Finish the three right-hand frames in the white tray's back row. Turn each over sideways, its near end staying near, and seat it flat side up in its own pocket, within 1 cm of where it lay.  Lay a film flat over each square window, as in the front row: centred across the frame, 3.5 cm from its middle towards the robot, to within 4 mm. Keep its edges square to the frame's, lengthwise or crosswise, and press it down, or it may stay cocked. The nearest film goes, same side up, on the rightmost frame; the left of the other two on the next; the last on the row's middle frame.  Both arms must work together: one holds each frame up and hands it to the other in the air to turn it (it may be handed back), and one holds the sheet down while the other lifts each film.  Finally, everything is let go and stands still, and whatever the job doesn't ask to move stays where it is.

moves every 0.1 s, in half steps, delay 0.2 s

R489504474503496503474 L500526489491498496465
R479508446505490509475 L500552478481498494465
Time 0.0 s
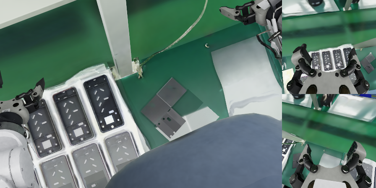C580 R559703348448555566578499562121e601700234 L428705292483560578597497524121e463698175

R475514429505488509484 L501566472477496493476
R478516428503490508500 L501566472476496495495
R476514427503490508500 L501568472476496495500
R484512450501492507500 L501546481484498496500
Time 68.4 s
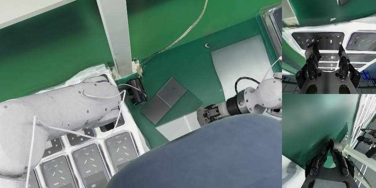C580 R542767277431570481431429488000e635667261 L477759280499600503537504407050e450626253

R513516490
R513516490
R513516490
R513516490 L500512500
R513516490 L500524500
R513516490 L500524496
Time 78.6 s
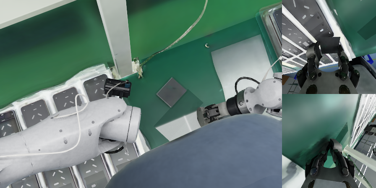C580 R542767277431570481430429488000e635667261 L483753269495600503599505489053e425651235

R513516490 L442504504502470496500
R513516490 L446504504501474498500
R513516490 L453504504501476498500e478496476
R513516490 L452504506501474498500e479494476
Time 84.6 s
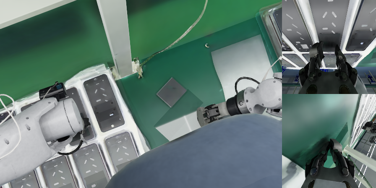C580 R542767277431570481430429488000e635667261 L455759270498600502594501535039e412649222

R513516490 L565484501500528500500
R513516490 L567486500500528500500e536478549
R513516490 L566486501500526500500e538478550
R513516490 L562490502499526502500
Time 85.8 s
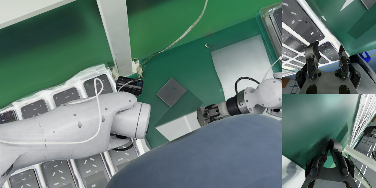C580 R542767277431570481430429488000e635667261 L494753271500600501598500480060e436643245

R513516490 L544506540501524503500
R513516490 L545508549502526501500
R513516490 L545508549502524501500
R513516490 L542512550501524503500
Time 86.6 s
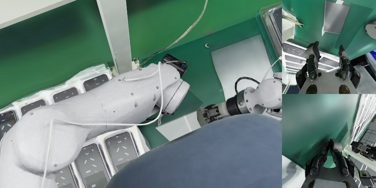C580 R542767277431570481430429488000e635667261 L513756286500600501585501447060e461643253

R513516490 L518512520499512502500e525532491
R513516490 L527512518499510497500
R513516490 L522510515500508500500
R513516490 L514508514502506501500
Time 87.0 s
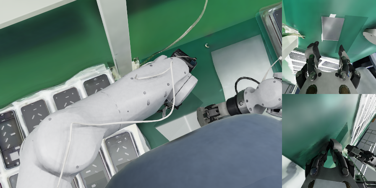C580 R542767277431570481430429488000e635667261 L518759292499600501579501438060e468649252

R513516490 L510508513500506500500
R513516490 L508506512500506500500e512522492
R513516490 L508506512502506501500e511524489
R513516490 L515506506498504499500
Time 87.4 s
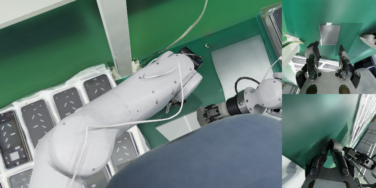C580 R542767277431570481430429488000e635667261 L521760294499600501575501434060e473651251

R513516490 L508504508500504500500
R513516490 L507502505
R513516490
R513516490
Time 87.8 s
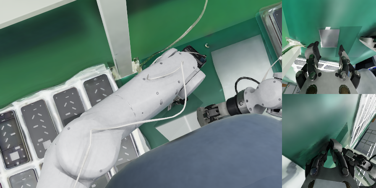C580 R542767277431570481430429488000e635667261 L522761296499600501573501432060e475654250

R513516490
R513516490
R513516490
R513516490
R513516490
R513516490
R513516490
R513516490
R513516490
R513516490
R513516490 L502510501
R513516490 L502518501500498500500
R513516490 L501518498
R513516490 L501514498
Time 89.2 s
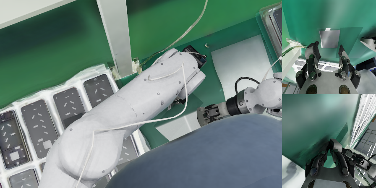C580 R542767277431570481430429488000e635667261 L523763296499600501573501432060e476655249

R513516490 L500514500
R513516490 L500512500e506522490
R513516490 L498510499e503522488
R513516490 L502508494
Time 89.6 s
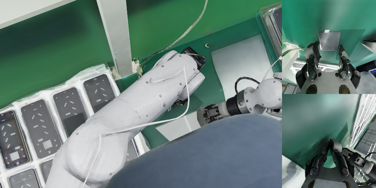C580 R542767277431570481430429488000e635667261 L523765296499600502573502432060e478658248

R513516490 L499508497
R513516490 L497508497
R513516490 L497504497
R513516490 L499504497
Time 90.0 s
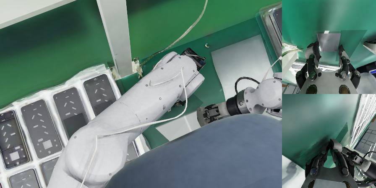C580 R542767277431570481430429488000e635667261 L523767296499600501573501432060e479660246

R513516490 L498504499
R513516490 L498504499
R513516490 L499504497
R513516490 L499504497
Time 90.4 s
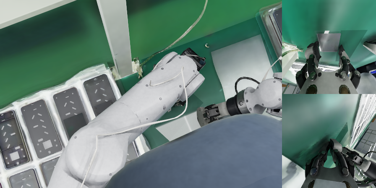C580 R542767277431570481430429488000e635667261 L523767296499600501573501432060e479660246

R513516490 L498504499
R513516490 L498504499
R513516490 L499504497
R513516490 L499504497
R513516490 L498504499
R513516490 L498504499
R513516490 L499504497
R513516490 L498502499
R513516490 L500500500
R513516490 L500502500500498500489
R513516490 L498502499500498500489
R513516490 L498502499500498500491
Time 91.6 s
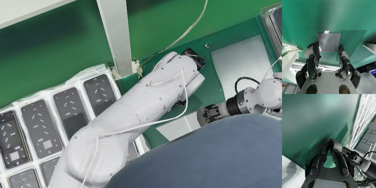C580 R542767277431570481430429488000e635667261 L523767296499600501573501432060e479660246

R513516490 L496500498
R513516490
R513516490
R513516490 L498502499498500499489
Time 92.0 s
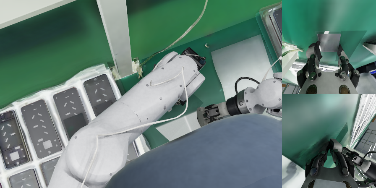C580 R542767277431570481430429488000e635667261 L523767296499600501574502432052e479660246

R513516490 L498502499498500499489
R513516490 L498502499500500500490
R513516490
R513516490
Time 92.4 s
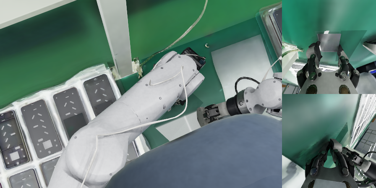C580 R542767277431570481430429488000e635667261 L523767296500600501574501432052e479660246

R513516490 L498498499503500503490
R513516490 L498498499505500509490
R513516490 L501496498507500509490
R513516490 L500496500509502510490
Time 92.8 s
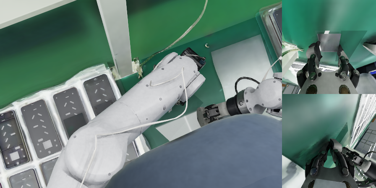C580 R542767277431570481430429488000e635667261 L523767296498600502574503433052e478660246

R513516490 L500490500504502506490e490506498
R513516490 L500486500e486506498
R513516490 L501476498
R513516490 L504464500
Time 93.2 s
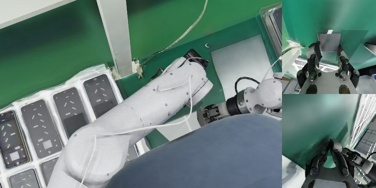C580 R542767277431570481430429488000e635667261 L522765296492599507573510433052e478660247

R513516490 L484460487501492498506
R513516490 L462462467502482496500
R513516490 L448466457502478496500
R513516490 L473478476501488498500
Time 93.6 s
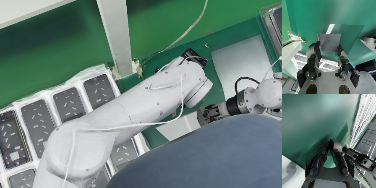C580 R542767277431570481430429488000e635667261 L520759293492600506577510437052e470657248

R513516490 L476482475499490497500
R513516490 L464480461501482498500e433502485
R513516490 L447480454501478498500e416502478
R513516490 L451486452500478496500
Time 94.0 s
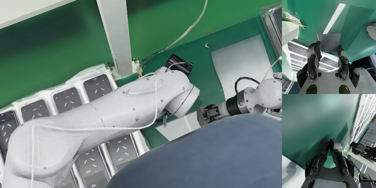C580 R542767277431570481430429488000e635667261 L512755286492600505584509447052e456655248

R513516490 L448492453500478496500
R513516490 L446494454500478496500
R513516490 L468496472499488497500
R513516490 L465498479501488498500
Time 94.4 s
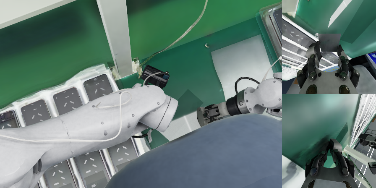C580 R542767277431570481430429488000e635667261 L501753277493600505592508462052e441656243

R513516490 L451498478501480498500
R513516490 L432500470499476497500
R513516490 L433500479502478496500
R513516490 L431502484502478496500
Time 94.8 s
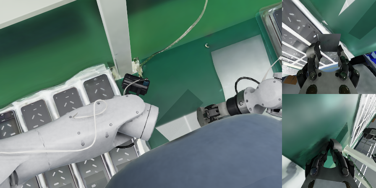C580 R542767277431570481430429488000e635667261 L491753271494600504596507474052e431656237

R513516490 L428504485499476497500
R513516490 L458502491501486498500
R513516490 L459502494501486498500
R513516490 L447502491501482498500
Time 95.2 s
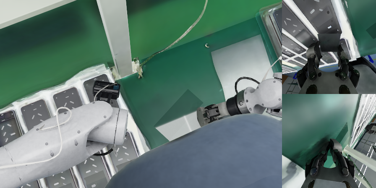C580 R542767277431570481430429488000e635667261 L477754268495600503599506489052e420656228

R513516490 L425504488501476498500
R513516490 L457500493501486498500
R513516490 L457500493501486498500
R513516490 L447502491501482498500
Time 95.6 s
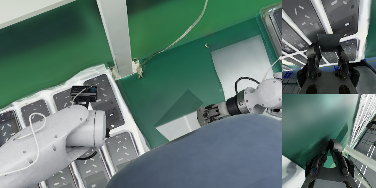C580 R542767277431570481430429488000e635667261 L466754265495600502600505501052e413655220

R513516490 L425506488501476498500
R513516490 L457502493501486498500
R513516490 L455502494501486498500
R513516490 L445502492501480498500
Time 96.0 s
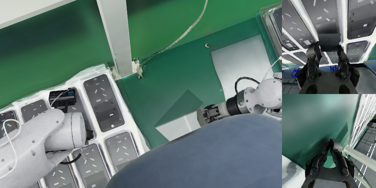C580 R542767277431570481430429488000e635667261 L455755263496600502599504514052e409654212

R513516490 L430504491500476500500
R513516490 L455504494501486498500
R513516490 L464502498501490498500
R513516490 L465502496501488498500
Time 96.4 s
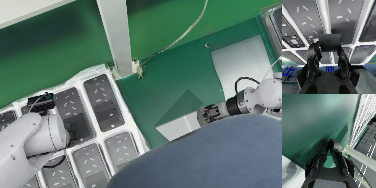C580 R542767277431570481430429488000e635667261 L445756261497600501597503526052e405653205

R513516490 L464502498502488501500
R513516490 L470502499500492500500
R513516490 L478500500501494498500
R513516490 L480500501502494501500
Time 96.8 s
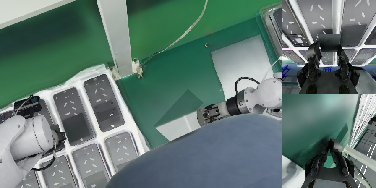C580 R542767277431570481430429488000e635667261 L439756260498600501595502533052e404652201

R513516490 L485500500502494501500
R513516490 L487500501
R513516490 L484500502501496498500
R513516490 L484500502500494500500
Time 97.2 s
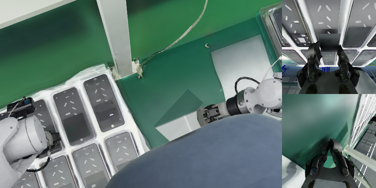C580 R542767277431570481430429488000e635667261 L435756259498600501593502536052e403652199

R513516490 L488500502
R513516490 L497500503
R513516490 L498500504
R513516490 L498500506
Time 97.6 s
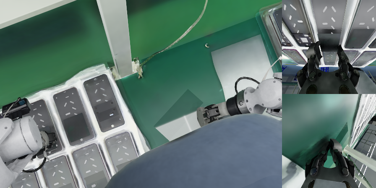C580 R542767277431570481430429488000e635667261 L433756259498600501592502539052e403651198

R513516490 L498500506
R513516490
R513516490
R513516490
